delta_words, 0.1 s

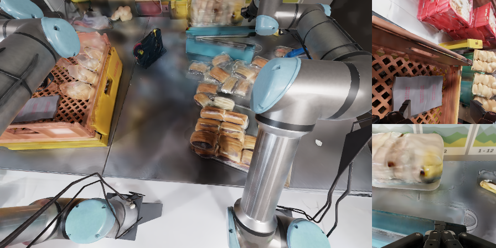R 296 514 833, 5 80 59, 100 1 -8, 0. L -622 426 375, -70 70 -15, -69 -72 -13, 87. Camera 757, -5 90 44, 100 5 0

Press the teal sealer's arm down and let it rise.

R right 10 down 53 away 14 tipnear 2 cw 2 open 1 L right 0 tipaway 0 open 1
